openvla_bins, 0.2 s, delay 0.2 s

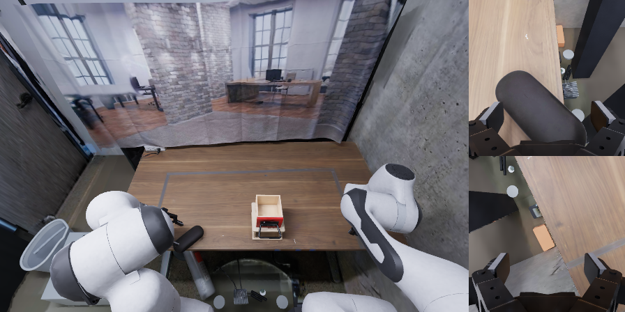R 455 257 825, 3 66 75, 43 -69 59, 73. L -255 363 1000, 67 52 52, -5 74 -67, 85. Camera 1089, -3 -66 -75

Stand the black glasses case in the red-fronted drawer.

128 128 128 128 128 128 218 125 129 129 127 128 127 255
